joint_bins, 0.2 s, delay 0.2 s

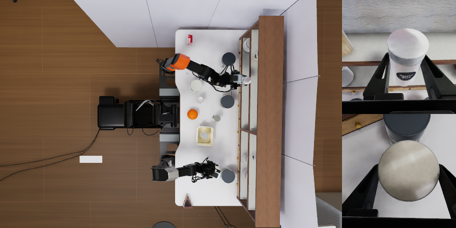R joints 6 82 -53 21 -18 22, 306 -351 140, 65 -28 -71, -39 -92 0, 76. L joints -26 102 -109 24 25 -7, 435 206 357, 96 -1 -27, -1 -100 1, 42. Camera 10 55 2001, 1 -3 -100, 100 2 1

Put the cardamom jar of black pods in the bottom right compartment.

118 136 121 135 117 146 173 131 138 116 130 127 128 75
